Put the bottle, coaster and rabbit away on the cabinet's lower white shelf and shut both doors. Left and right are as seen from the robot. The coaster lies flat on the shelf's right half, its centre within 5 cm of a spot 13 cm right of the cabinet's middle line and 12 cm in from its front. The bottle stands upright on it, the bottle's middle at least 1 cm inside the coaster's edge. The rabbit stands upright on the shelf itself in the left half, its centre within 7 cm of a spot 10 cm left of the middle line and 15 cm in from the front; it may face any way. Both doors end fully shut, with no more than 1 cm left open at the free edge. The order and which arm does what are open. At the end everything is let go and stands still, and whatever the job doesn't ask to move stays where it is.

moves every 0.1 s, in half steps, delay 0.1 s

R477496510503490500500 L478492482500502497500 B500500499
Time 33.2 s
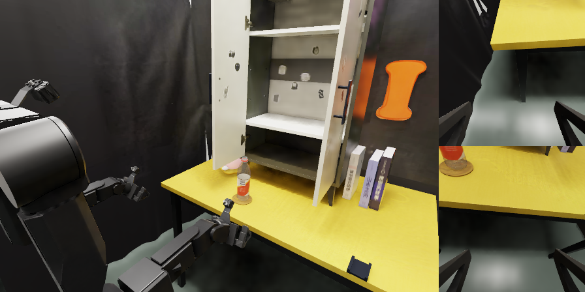C520 R518649428560551561576485437099e447629333 L407656512544556570579512440099e329630422

R456490522508480501500 L458488457498504494500
R445488524510478503500 L439486449501504494500
R442490520507476502500 L431488452502502496500
R445486524508476501500 L437478456501504494500
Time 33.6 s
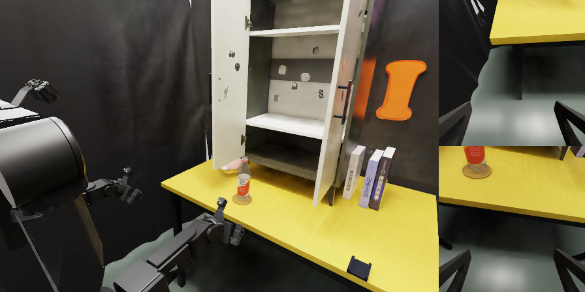C520 R508648433550549571585491448099e446629331 L399654503548555568578508438099e321629415

R449486520509478498500 L442474456502504493500
R443488522510474500500 L444478465503504495500
R435488524508472501500 L453482466
R452490517506478501500 L464486477502502499500
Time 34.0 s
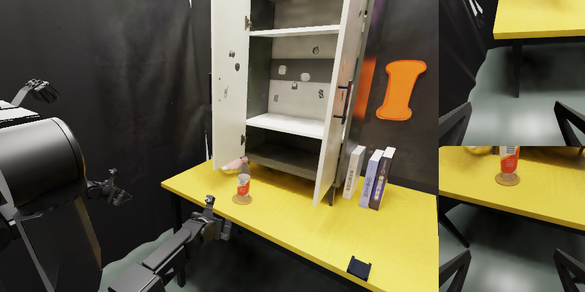C520 R496646438536545582593494463099e445629328 L390651495552553566577505436099e311627408

R449488520508478501500 L470486478
R442488523508474501500 L467488478502502496500
R448492518506478501500 L470490478
R448492518508478501500 L465494479500502500500
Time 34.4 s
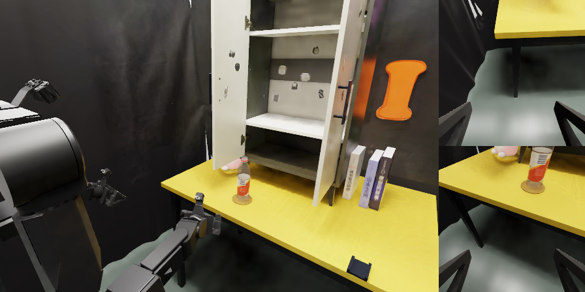C520 R485644443522540589597497477099e446628327 L385649491555552566576503435099e305625403

R441488522510474503500 L470488478
R450494517506478501500 L471490482502502499500
R449492520507478499500 L474492483
R443492522508474501500 L475492484500502497500
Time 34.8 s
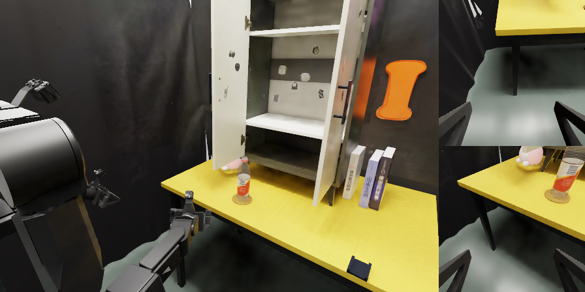C520 R473642447507534594600499493099e447628328 L381648487556551565575501434099e301622399

R452494520507478502500 L476492486
R456494525506478501500 L477496487
R448490528508474501500 L483494488
R455492523507478502500 L485494491
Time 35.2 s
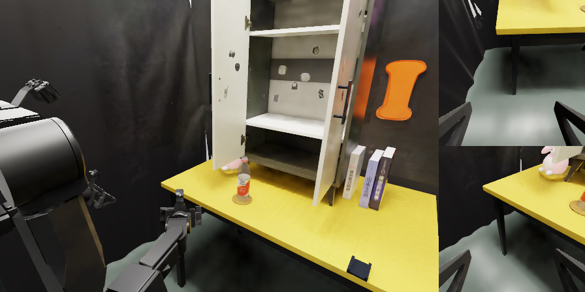C520 R461640451489528595599501511099e449628330 L378647485557551565575501434099e298621397

R456496522507478502500 L487496493
R446494525508474501500 L488494494502502499500
R453496525506478501500 L488496494
R456494525506480501500 L489500496
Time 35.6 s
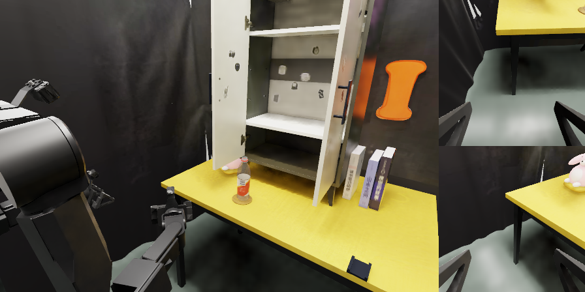C520 R450638455474523594596501527099e452627334 L377646484558550565574500433099e297620396

R452496526507478502500 L492498496
R450494527507478502500 L493498498
R471496521504488502500 L493498498
R474496518504490502500 L493500498
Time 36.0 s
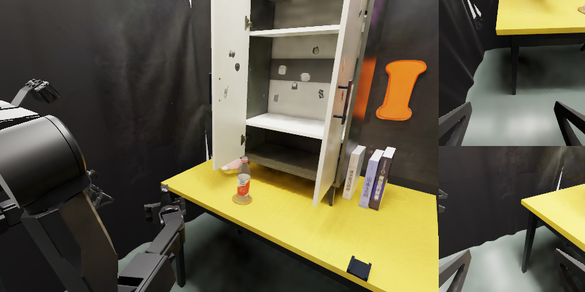C520 R442637458462518591592501539099e455626338 L377646484558550564574500433099e296619396

R472498517504490502500 L494500499
R472496520503490500500 L497498500
R475494517503490500500
R480496513503492500500
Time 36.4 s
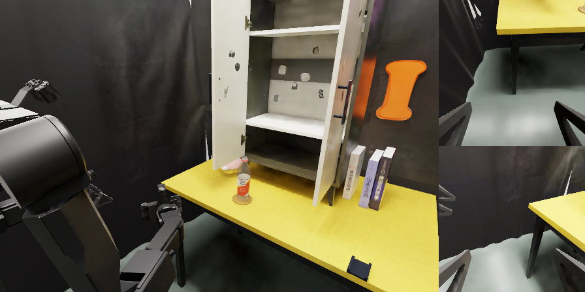C520 R437637460456516588589501545099e455626341 L376646484558550565574501433099e296619396

R484498512503494500500
R483496514503492500500
R481496515501492502500
R484496515503494500500
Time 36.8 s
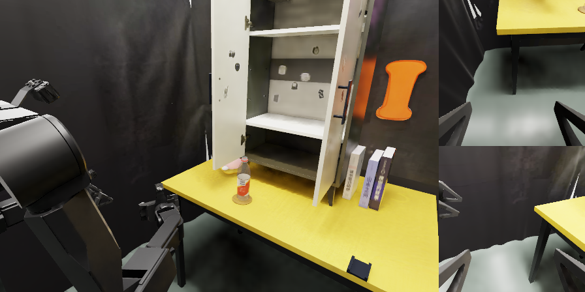C520 R435637461452515586587500549099e456626343 L376646484558550565574501433099e296619396

R489496512
R493500508
R498498507
R498496507
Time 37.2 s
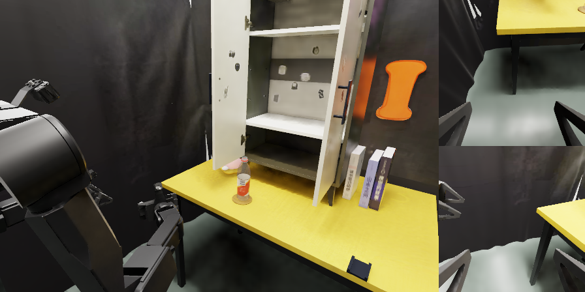C520 R434636461451514586587500550099e456626345 L376646484558550565574501433099e296619396

R498496507
R498496507
R498498504
hold
hold
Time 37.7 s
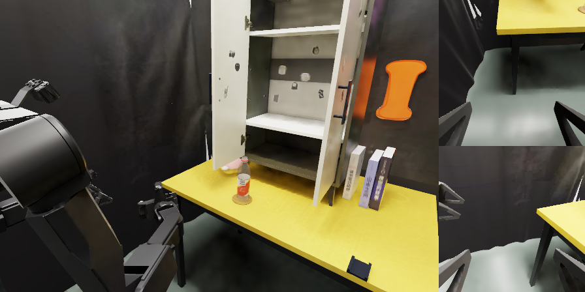C520 R434636462450514586587500550099e457626346 L376646484558550565574501433099e296619396

hold
B505498499
B509496498
B514493497
B517491496
B518490496
B519490496
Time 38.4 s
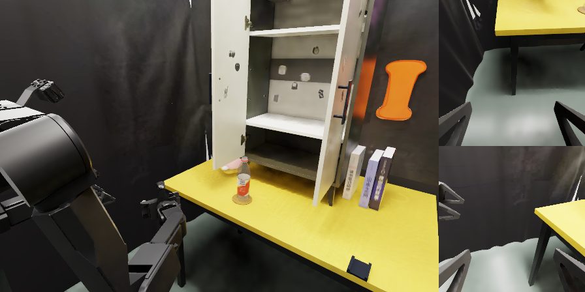C520 R437636464451514586587500550099e459626346 L380646485558550564574501433099e299619398

B519490496
B519490496
B518490497
B518490497
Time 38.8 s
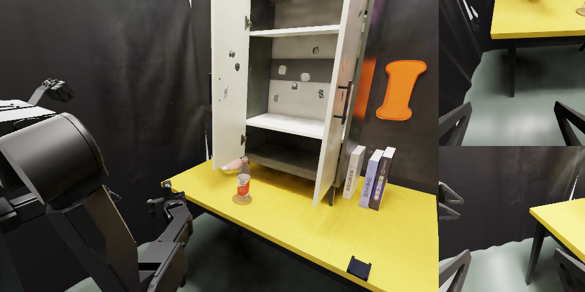C520 R443636465452514586587500549099e464626348 L386646487559550564573501432099e304619400

B518490496
B518491496
B519491496
B519491496
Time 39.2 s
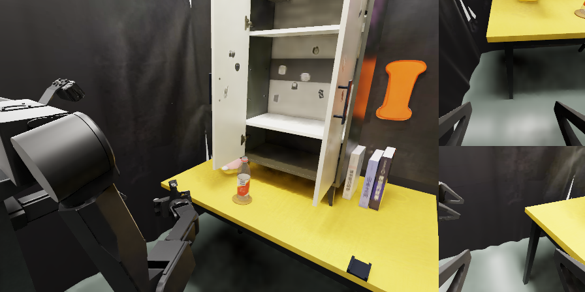C520 R448636467452514587588500548099e468626349 L391646489559550563573501431099e309619403

B519490496
B519490497
B518490497
B518490497
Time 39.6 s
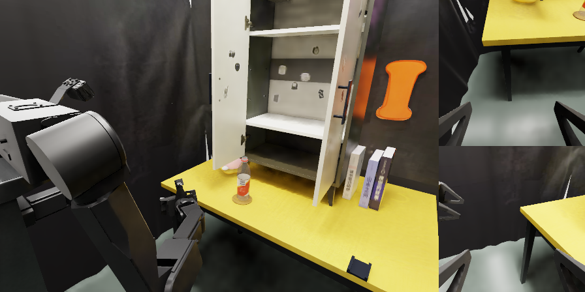C520 R454636468453514587588500548099e473626351 L397646491560550563572501431099e314619405

B518490496
B518490496
B519490496
B519490496
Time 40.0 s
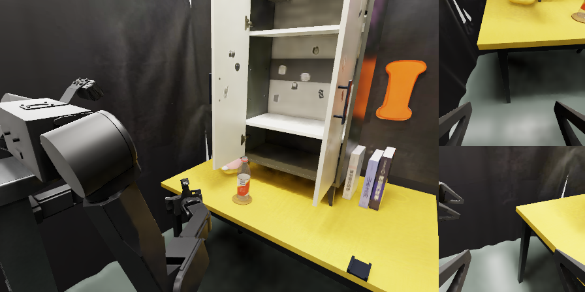C520 R459636469453514587588500547099e477626352 L402646493560550562572501430099e319619408

B519490496
B519490496
B518490497
B518490497
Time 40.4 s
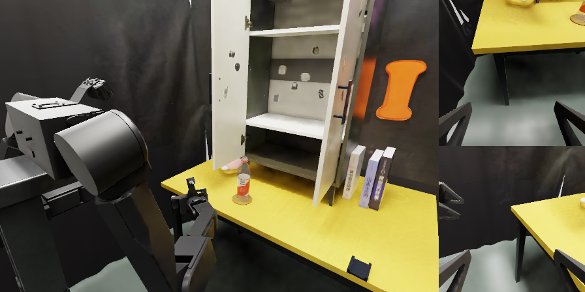C520 R465636471454514588589500546099e482626353 L408646495561550562571501430099e324619410

B518491496
B518491496
B519491496
B519490496
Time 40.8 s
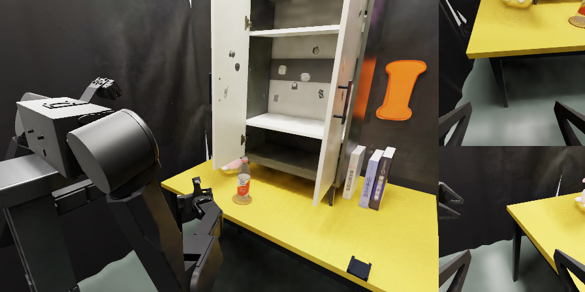C520 R470636472455514588589500546099e486626354 L414646497561550561571501429099e329619413

B519490497
B519490496
B519490496
B518490496
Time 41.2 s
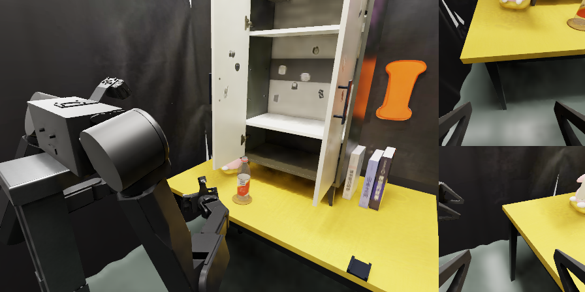C520 R475636474456514588589500545099e491626356 L419646498562550561570501429099e334619415

B518490496
B518490497
B518490497
B519491497
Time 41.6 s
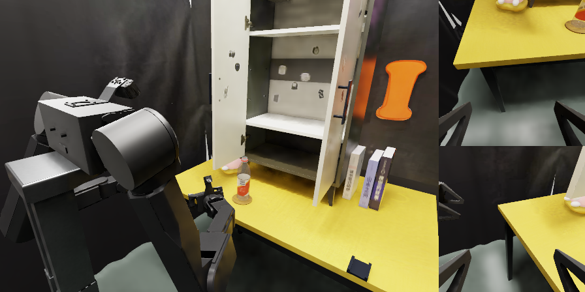C520 R481636475456514589590500544099e496626357 L425646500562550560570501428099e339619417

B519491496
B519491496
B519490496
B518490496
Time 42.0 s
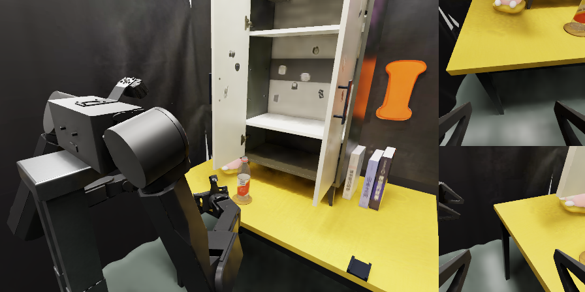C520 R486636476457514589590500544099e500626358 L431646502562550560569501428099e344619420

B518490496
B518490497
B519490497
B519490496
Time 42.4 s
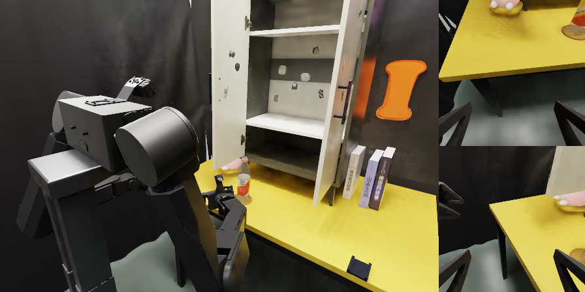C520 R492636477457514589590500543099e505626359 L436646503563550560568501427099e349619422

B519490496
B519490496
B518490496
B518491497
